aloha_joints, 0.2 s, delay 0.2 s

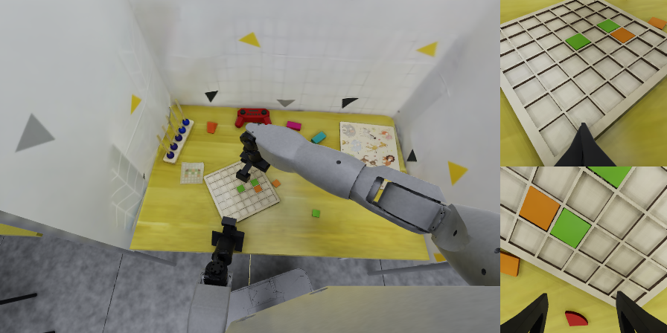R joints -29 -21 53 68 57 4 79, 555 -111 49, -4 -8 -100, 76 64 -8, 57. L joints -23 10 -20 -91 -4 6 7, 389 36 23, 74 -43 -51, -50 -86 -1, 0. Torso joints -140. Base. Head -17 64. Camera 178 37 886, 42 -13 -90, -31 -95 -1
[-0.409, 0.173, -0.353, -1.584, -0.069, 0.105, 0.124, 0.00, -0.514, -0.370, 0.923, 1.192, 0.994, 0.073, 1.383, 0.63, -0.140, 0.000, 0.000, 0.000, -0.305, 1.125]

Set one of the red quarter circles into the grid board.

[-0.412, 0.172, -0.354, -1.594, -0.072, 0.139, 0.120, 0.00, -0.532, -0.419, 0.928, 1.161, 0.975, 0.266, 1.282, 0.64, -0.140, 0.000, 0.000, 0.000, -0.305, 1.126]
